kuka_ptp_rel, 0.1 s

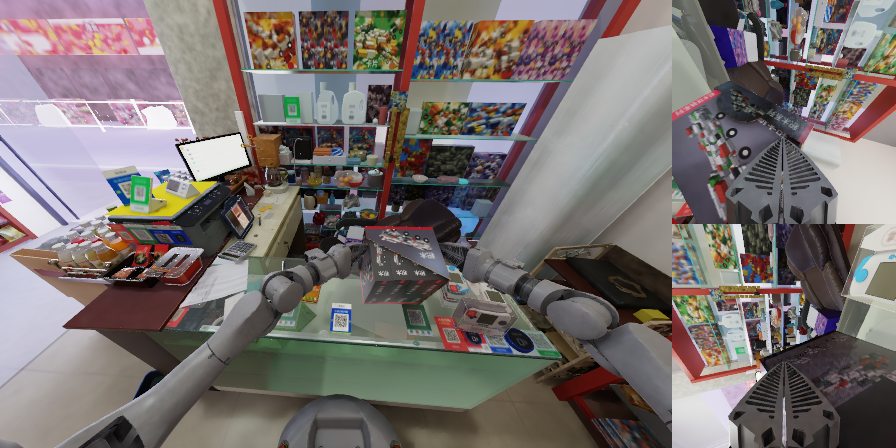R joints -82 -38 28 -111 143 -27 -21, 559 -345 292, 89 36 -28, -30 0 -95, 0. L joints 53 31 29 -120 -129 1 24, 558 -81 285, 69 -69 -22, 32 1 95, 0. Base. Camera 63 23 743, 81 0 -58, 0 -100 1

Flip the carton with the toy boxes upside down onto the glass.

R: PTP_REL {A1 -1.08, A2 1.07, A3 0.52, A4 -0.07, A5 -1.64, A6 -1.13, A7 2.40}
L: PTP_REL {A1 1.27, A2 0.42, A3 0.21, A4 -0.33, A5 1.45, A6 0.26, A7 -2.33}
SET_base({forward 0.0, left 0.0, turn_left 0.05})
